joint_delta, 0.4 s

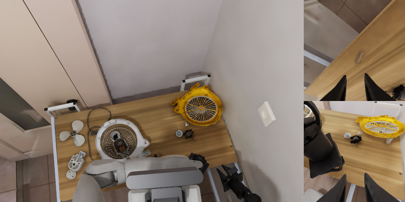R joints 52 0 -27 133 -1 -13 46, 261 -299 171, 80 38 -46, 43 -90 0, 27. L joints 38 11 -89 -98 -71 -41 74, 314 -209 52, 16 -15 -98, 65 76 -1, 27. Camera 60 27 1429, 42 -2 -91, -8 -100 -1

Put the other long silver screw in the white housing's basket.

R500499498498500501502501 L500500499502500501504499
